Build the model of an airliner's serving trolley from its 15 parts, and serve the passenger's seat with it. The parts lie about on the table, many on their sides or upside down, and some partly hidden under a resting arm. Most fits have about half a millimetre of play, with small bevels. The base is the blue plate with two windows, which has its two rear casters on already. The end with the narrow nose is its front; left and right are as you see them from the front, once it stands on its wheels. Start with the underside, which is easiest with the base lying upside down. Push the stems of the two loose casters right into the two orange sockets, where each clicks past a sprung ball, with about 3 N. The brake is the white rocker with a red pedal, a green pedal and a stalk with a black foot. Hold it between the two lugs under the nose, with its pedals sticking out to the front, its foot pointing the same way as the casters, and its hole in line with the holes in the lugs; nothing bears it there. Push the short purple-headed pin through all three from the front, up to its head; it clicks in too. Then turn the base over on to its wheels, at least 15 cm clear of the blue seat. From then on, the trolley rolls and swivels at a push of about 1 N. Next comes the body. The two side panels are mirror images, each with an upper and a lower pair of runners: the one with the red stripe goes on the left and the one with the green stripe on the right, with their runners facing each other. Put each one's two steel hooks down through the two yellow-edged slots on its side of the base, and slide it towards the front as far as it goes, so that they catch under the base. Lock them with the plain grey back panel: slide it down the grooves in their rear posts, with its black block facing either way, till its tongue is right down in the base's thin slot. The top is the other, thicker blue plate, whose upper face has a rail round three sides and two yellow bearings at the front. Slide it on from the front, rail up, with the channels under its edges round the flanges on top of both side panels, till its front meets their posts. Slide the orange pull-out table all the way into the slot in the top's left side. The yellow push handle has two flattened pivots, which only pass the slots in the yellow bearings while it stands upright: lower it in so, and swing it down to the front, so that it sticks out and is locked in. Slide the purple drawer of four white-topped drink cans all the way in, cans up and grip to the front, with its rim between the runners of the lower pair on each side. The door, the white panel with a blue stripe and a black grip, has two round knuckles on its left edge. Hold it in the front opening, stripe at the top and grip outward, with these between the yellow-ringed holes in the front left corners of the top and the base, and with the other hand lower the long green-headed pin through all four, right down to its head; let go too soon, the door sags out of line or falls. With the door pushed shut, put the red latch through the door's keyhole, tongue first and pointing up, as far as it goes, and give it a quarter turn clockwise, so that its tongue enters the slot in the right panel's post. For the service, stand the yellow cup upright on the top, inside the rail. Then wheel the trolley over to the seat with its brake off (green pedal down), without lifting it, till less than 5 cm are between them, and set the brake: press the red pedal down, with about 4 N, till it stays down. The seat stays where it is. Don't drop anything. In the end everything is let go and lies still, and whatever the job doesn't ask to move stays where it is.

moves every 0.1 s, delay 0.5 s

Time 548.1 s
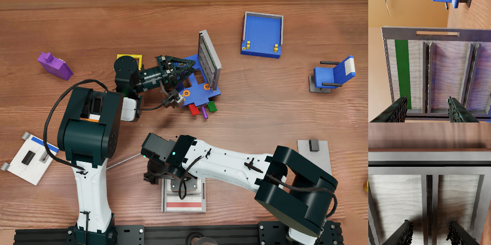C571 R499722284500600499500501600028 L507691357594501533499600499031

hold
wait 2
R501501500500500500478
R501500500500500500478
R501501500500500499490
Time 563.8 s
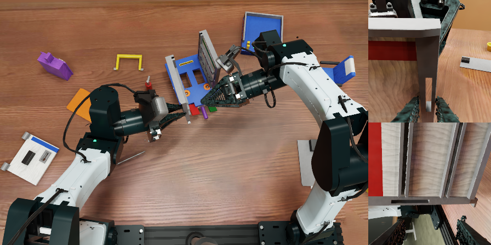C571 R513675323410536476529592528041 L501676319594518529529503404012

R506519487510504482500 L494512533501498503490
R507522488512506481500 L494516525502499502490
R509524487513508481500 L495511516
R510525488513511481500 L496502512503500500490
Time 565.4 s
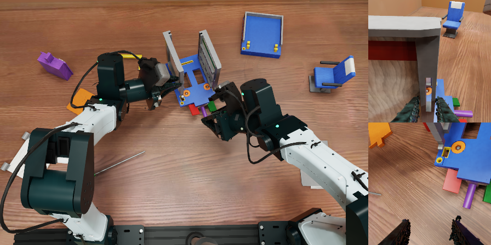C571 R516697321437569536573537557031 L498687343591527533534500406012

R522527494504520499500
R521528497499517497500
R515519502500513498500
R510517502500510499500
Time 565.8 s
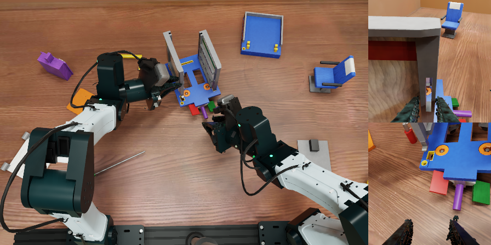C571 R517702320443558558581528551028 L498687343591526532533500406012

R509517499500509499500
R508516498500508499500
R509516498500508499500
R510516498499508499500
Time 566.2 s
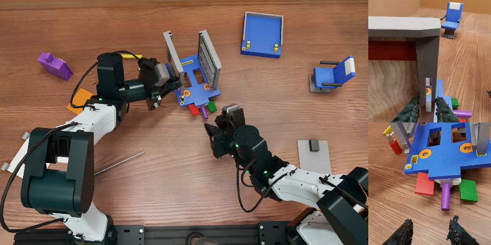C571 R519707321451551571587527541028 L498687343591526532533500406012

R510514496498507498500
R509510494498506498500
R508506494499505498500
R508506494499505499500
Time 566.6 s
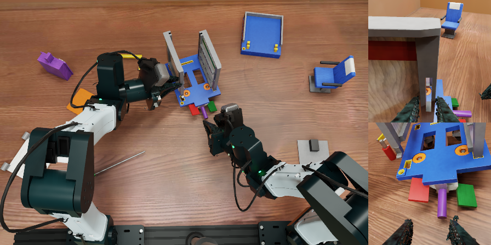C571 R518709324454548575589527538028 L498687343591526532533500406012

R508506494499504499500
R508506494499504499500
R508506495499504498500
R506504497499503499500
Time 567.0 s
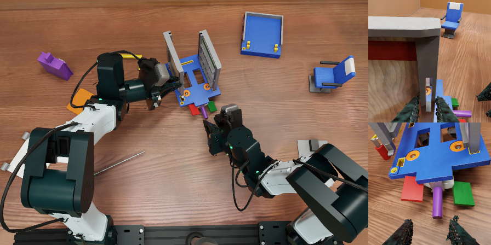C571 R518711324456548576589527536028 L498687343591526532533500406012

R504501499
R502501499
hold
hold
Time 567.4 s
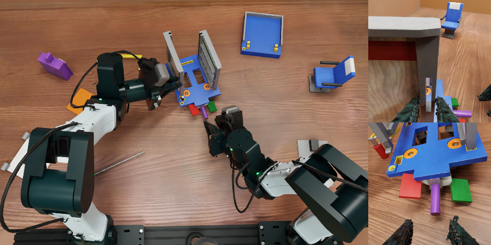C571 R519712323457548576590527534028 L498687343591526532533500406012

hold
hold
R496504508 L500502501
R493507514 L500503501
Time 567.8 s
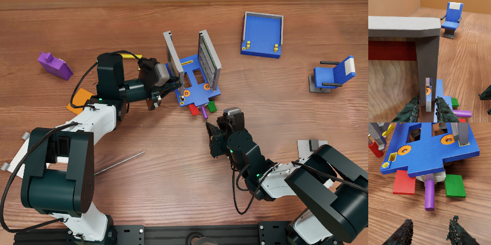C571 R521713323459549577591526531028 L498687343591526532533500406012

R490509519 L500504501
R488502519 L500504501
R489498519503499502500 L500504501
R491499518 L500504501
R492499518 L500504501
R493498516 L500504501
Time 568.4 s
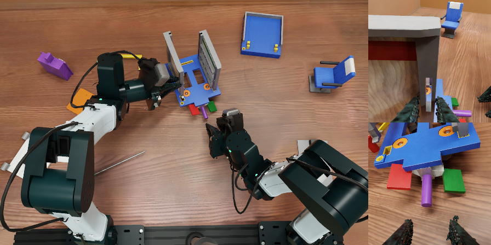C571 R520716323460551576592525531028 L498688343591527532533499406012

R492497516 L500504501
R492498516 L500503500
R492499516
R493498514
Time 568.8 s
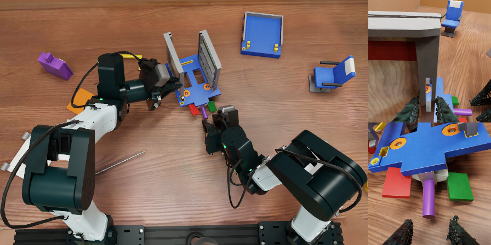C571 R518718327460551576592526531028 L498689343591527532533499406012

R495496512502499501495
R495495511502499501495
R496495510 L500502499
R496495510 L500502499
